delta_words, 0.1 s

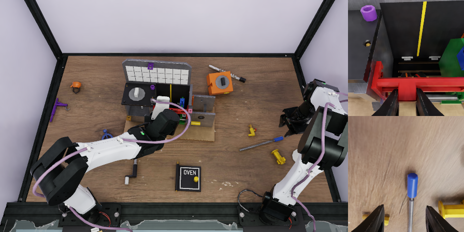R 437 914 483, -16 99 -3, 29 2 -96, 39. L -39 835 510, 8 51 85, 100 0 -9, 16. Camera 979, 1 86 51, 100 -1 0

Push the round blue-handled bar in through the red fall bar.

R down 2 near 4 tipnear 1 open 1 L right 0 close 16
